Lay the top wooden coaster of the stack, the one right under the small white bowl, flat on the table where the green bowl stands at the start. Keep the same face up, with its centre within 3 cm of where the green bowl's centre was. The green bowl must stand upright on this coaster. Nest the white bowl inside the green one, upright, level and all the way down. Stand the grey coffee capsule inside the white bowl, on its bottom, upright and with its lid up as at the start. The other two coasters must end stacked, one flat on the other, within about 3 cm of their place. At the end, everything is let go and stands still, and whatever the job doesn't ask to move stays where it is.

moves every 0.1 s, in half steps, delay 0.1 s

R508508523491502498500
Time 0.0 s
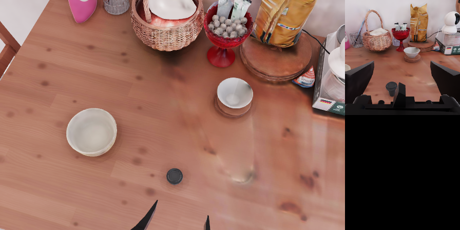C563 R504648281528509596404499528088

R514514546482504496500
R521506561480504495460
R525488570483506492460
R526492572483506492460
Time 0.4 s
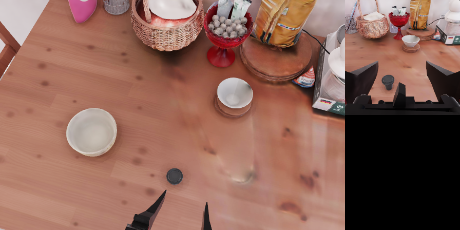C563 R507654289529525592405503530065

R524498572481506493479
R524504574479506493491
R524508574477506492500
R526510574475506492500
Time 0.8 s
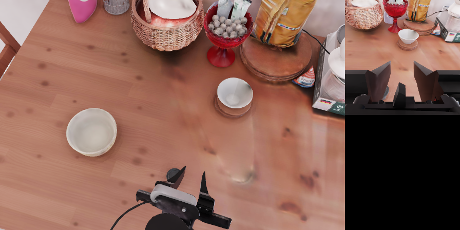C563 R512656303534538586406511532034

R526514572473506493500
R523518570472506495500
R523520568470506496500
R523520568470506496500
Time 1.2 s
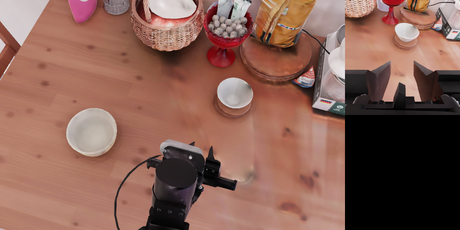C563 R516660317538552577407520532034

R523522568469506494500
R522524567469504494500
R524524566469506494500
R524526566469506494500
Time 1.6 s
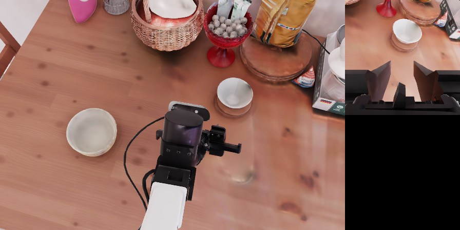C563 R521664330542564565409528530034

R522526565469506494500
R522526565467506494500
R520526559470504496500
R513522534479504498500
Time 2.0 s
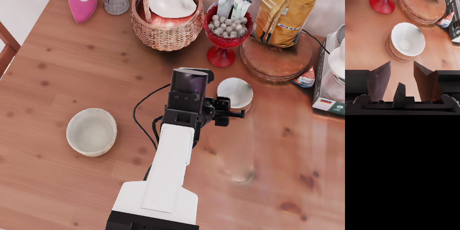C563 R526667344546573551411536528034

R511518526482504496500
R511514532484504496500
R510514530484502496500
R506516523485502498500
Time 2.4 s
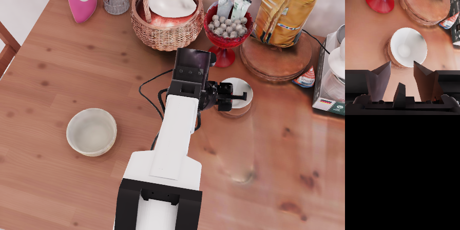C563 R528670351548577542412541525034

R505512519487502497500
R504512515489502499500
R504512514491502498500
R504512514493502498500
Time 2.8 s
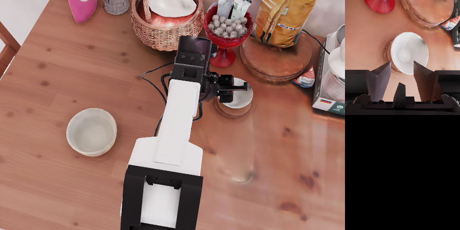C563 R529671354548580537412543523034

R506512513493502498500
R504512514491502498500
R502510508494502500500
R500510500
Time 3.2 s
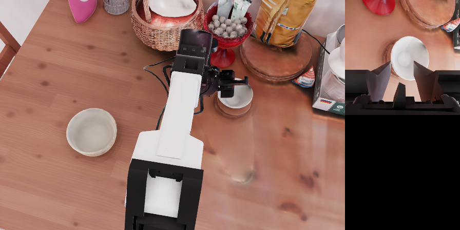C563 R530672357549581533413544522034

R501506502
R501506504
R499506502
R499508502
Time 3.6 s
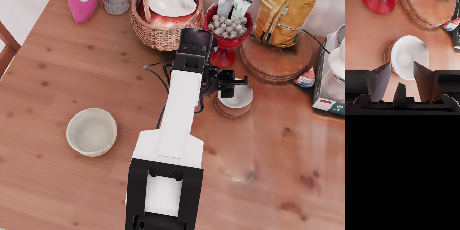C563 R530672357549581533413544521034

R501504502
hold
hold
hold
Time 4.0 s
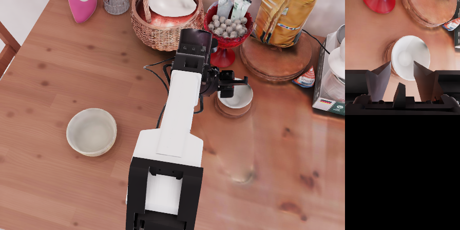C563 R530673357549581532413544522034

hold
R489508507
R478516512
R482514509
R498514507
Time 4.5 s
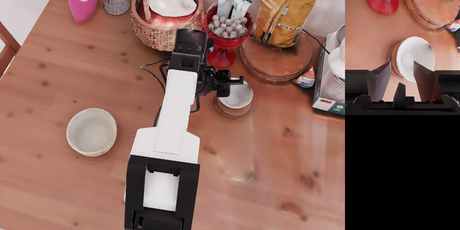C563 R528675358549581532413544521034

R510514508
R515518508
R510510506
R510506506
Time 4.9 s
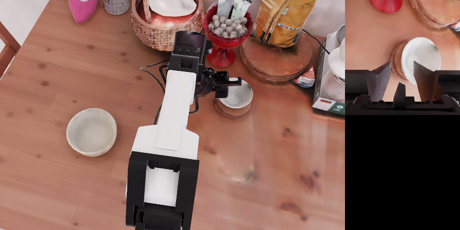C563 R528678359549581531413544522034

R508508508
R510512508
R510512508
R510510508
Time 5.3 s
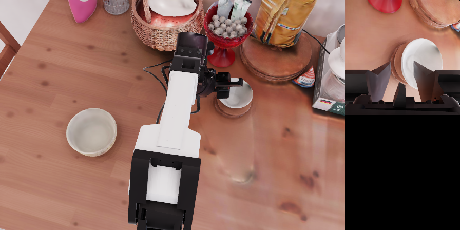C563 R530680360549581531413544522034

R507506504500498500465
R503502503500498500465
R501500502500498500480
hold
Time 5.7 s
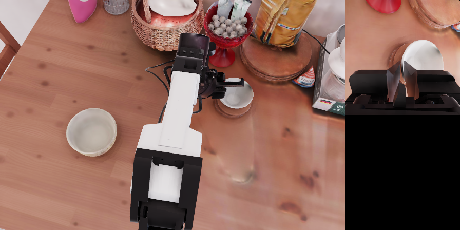C563 R530681361550581531413545522004

hold
hold
hold
hold
hold
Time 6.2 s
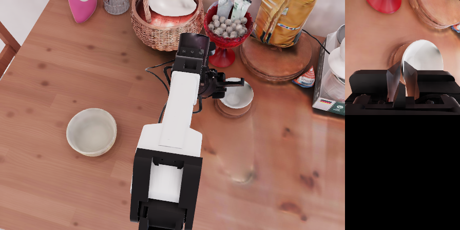C563 R530681361550581532413545522004

hold
R491470498
R481440493
R456444483501492502496
R436458478504486501496
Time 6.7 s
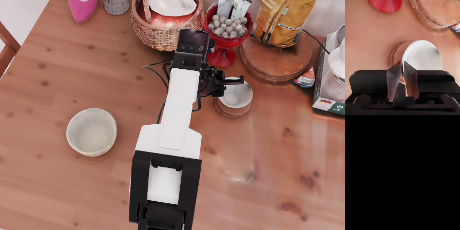C563 R528677360548582531412544520004

R428474478504482501496
R428478480504482501496
R431474481504484501496
R431474481504484501496
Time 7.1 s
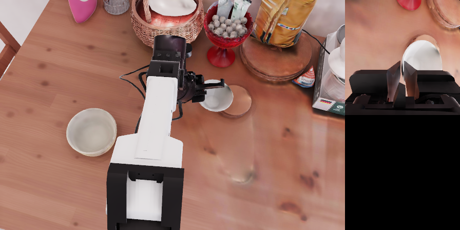C563 R515674354542583536410542510004

R451480488504490499496
R453480488504490499496
R445478482504488499496
R430476478504484501496
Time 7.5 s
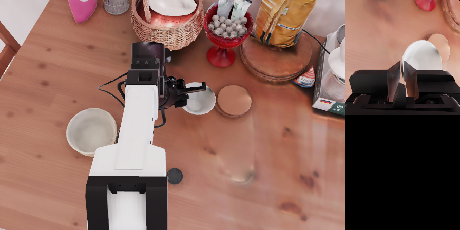C563 R504672350538584539409540503004

R449478487504488501496
R453480486504490501496
R447478481504490501496
R428476478504484501496
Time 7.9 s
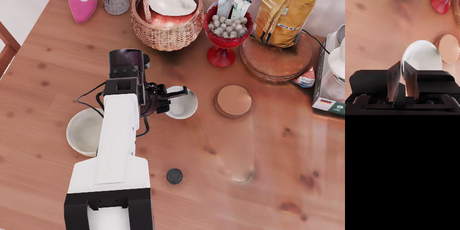C563 R493671346533584542408539495004

R449480487504490501496
R453482486504490501496
R447480479504490501496
R427476476504486501496
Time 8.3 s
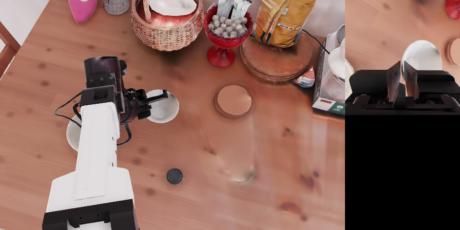C563 R482669342528585545408538486004

R448478485504490501496
R454482483502492501496
R447482479502490501496
R429480474503486503496
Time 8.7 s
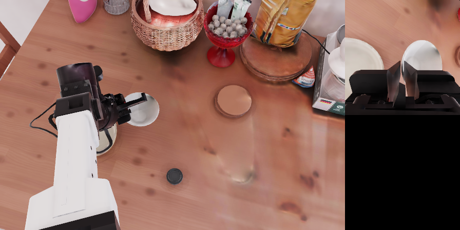C563 R471668339523585548409537479004

R449482481503492503496
R455482481502492501496
R455484481504492501496
R449482481504490501496
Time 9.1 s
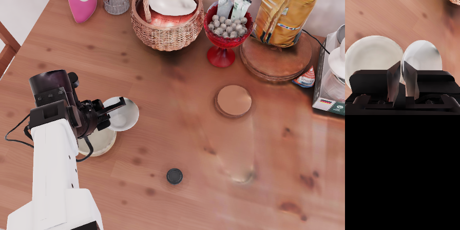C563 R460666335517585549411535471004

R457482487504492501496
R471482491
R477484492502498501496
R479486493504498501496
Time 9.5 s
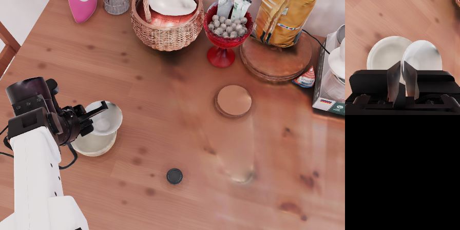C563 R452666332514585550412534466004

R482486495
R482486496504498501496
R487486497
R487486497504498501496
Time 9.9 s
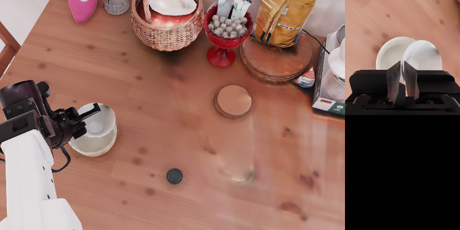C563 R448666330512586550413534464004

R484488496
R487488497
R494486500
R501486502
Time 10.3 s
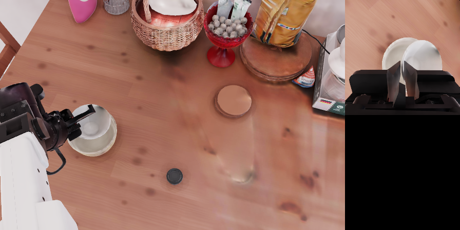C563 R446666329511586551414533462004

R501486504
R501488504
R501486504
R501488504
R501492502
hold
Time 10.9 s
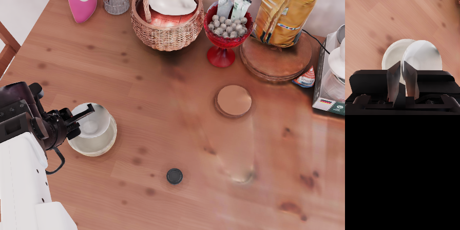C563 R446665330511585552413534464004

hold
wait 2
R501518502497498505496
R499540502496498509496
R496552501495498512496
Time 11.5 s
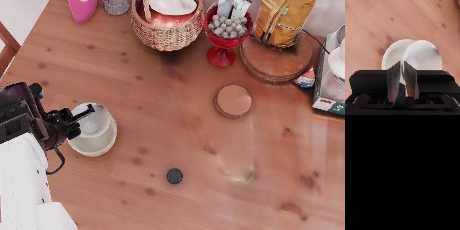C563 R446666330510585552413533464004

R494550502495496512496
R494532502496498509496
R497526503
R496528501
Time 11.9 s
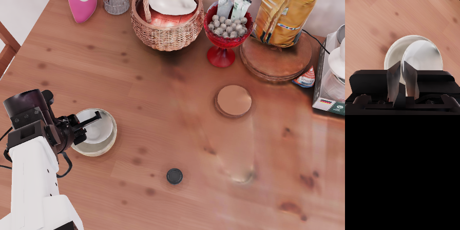C563 R446673330506586550411528463004

R498532499
R498522499
R498518501
R498520501
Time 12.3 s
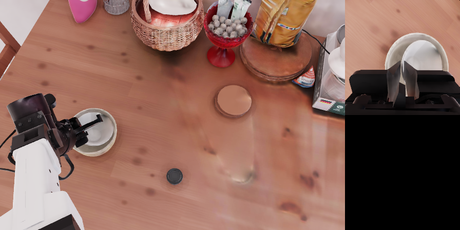C563 R446676330506586550411527463004

R498524499
R498524499
R498520499
R498514499
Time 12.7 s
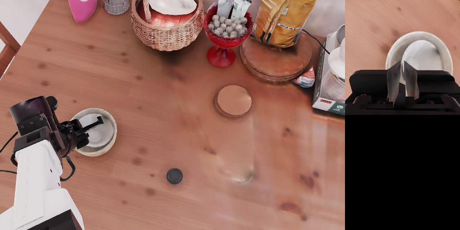C563 R445679330505586550411527463004

R498510499
R499508498
R499508498
R498508499
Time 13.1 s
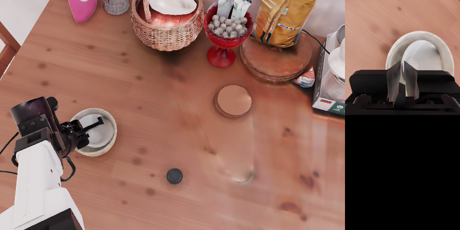C563 R445679330505586550411527463004

R499508498
R499504498
R499504498
R499504498
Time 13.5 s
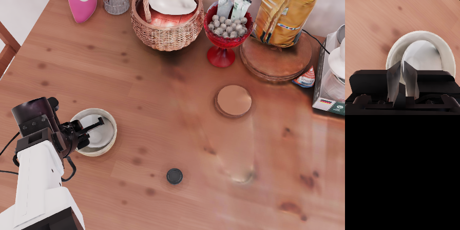C563 R445680330505586550411527463004

R499504498
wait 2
R499502498499498498514
R499502498499498498507
hold
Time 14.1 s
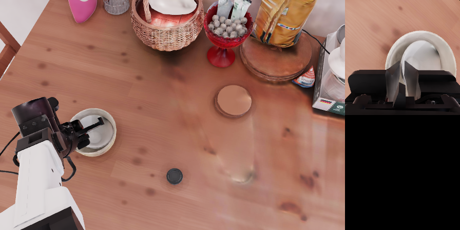C563 R445680330505586550411527463009

R499502496
R499502496
R499502496
R499502496
R499476490
R497450482
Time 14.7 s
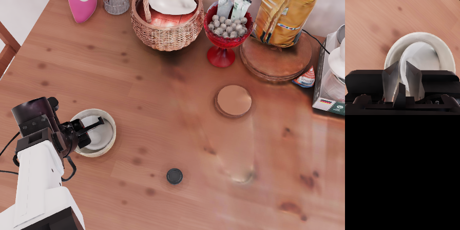C563 R445680330505586550411527462011

R488442478491500505513
R481448484484500509513
R484480488475502509508
R485508490473500509500
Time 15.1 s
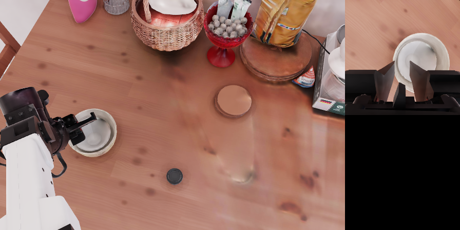C563 R442671327501590543412521459022

R493526496483502505500
R499522502495502503500
R498516509
R499506511
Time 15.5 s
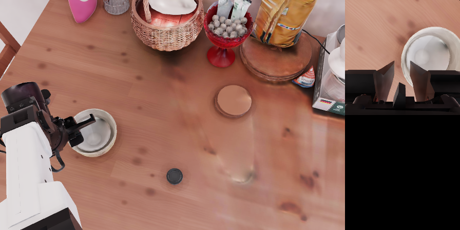C563 R441676325499595532411514456023

R501506512
R501508512
R503510512
R503510512
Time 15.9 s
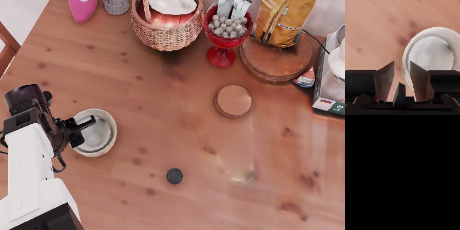C563 R440678325499595533411514456023

R501510512
R501506510
R502498508504502501476
R502494508504502501476
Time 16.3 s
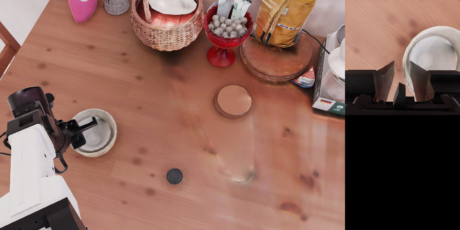C563 R440681326499595533411514456017

R502494508504502501489
R502494506
R500494506
R500494506
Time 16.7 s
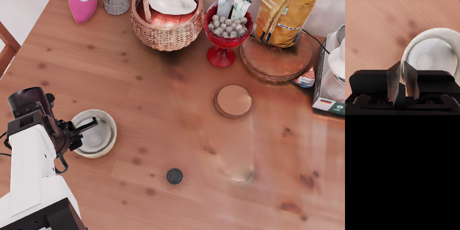C563 R441681326499594533411514457004

R500494506
R500496506
R500496506
R499496504
R499496504
R499496504
R501496504
R501498502
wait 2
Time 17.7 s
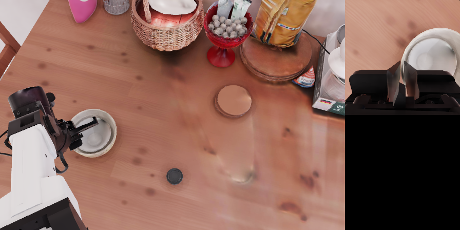C563 R440681326498594534411514457004

R510474506499502498496
R518450512
R540458526499510498496
R559480536501516498496
R565498532499516496496
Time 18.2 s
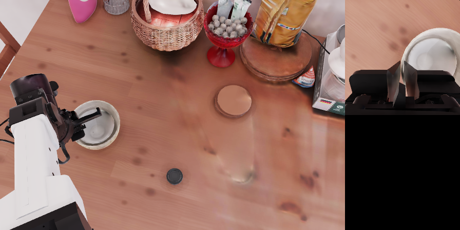C563 R445674330499594534409513461004

R567504534497516497496
R564500539499516498496
R564500539499516498496
R562500537499516496496
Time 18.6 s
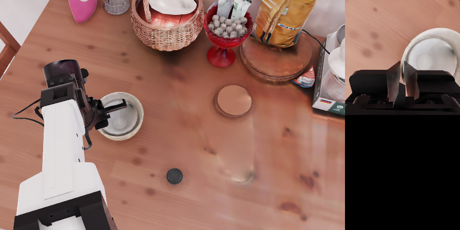C563 R457674337503594534405513472004

R557502534499514496496
R552502530499512496496
R536500517499508498496
R528504513499506498496
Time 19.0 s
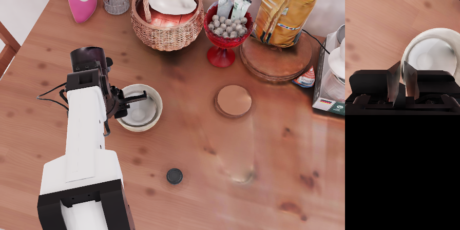C563 R467675344506594533403513481004

R524506512499506496496
R525508514499506498496
R522504511
R514508507
